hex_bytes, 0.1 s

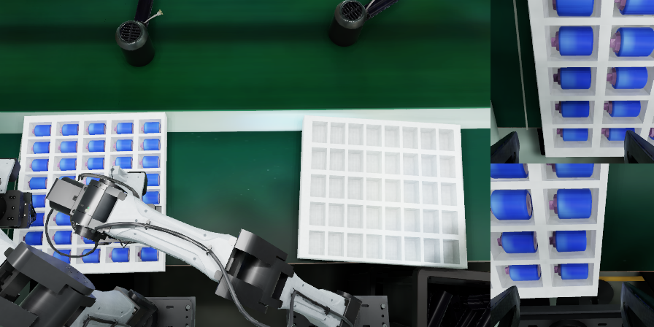R -210 944 117, 1 100 -1, 100 -1 5, 70. L -454 939 143, 0 100 0, 100 0 3, 70. Camera 1060, 0 97 26, 100 0 0

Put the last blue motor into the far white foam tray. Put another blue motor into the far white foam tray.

800800800800800800484800800800800800800485
